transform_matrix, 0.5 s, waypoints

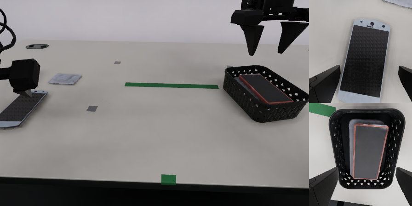R 355 -257 137, -15 -4 -99, 21 -98 0, 79. L 253 349 56, 47 5 -88, 18 -98 4, 77. Camera -100 10 302, 81 1 -59, 2 -100 1
right matrix: 0.965 0.215 -0.148 0.355 0.212 -0.977 -0.036 -0.257 -0.152 0.003 -0.988 0.137; gripper: 0.079
left matrix: 0.864 0.180 0.470 0.253 0.178 -0.983 0.049 0.349 0.471 0.041 -0.881 0.056; gripper: 0.077

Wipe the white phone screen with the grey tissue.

right matrix: 0.966 0.215 -0.147 0.355 0.212 -0.977 -0.036 -0.257 -0.151 0.003 -0.988 0.137; gripper: 0.080
left matrix: 0.700 0.665 0.260 0.332 0.663 -0.741 0.107 0.340 0.264 0.098 -0.960 0.060; gripper: 0.078
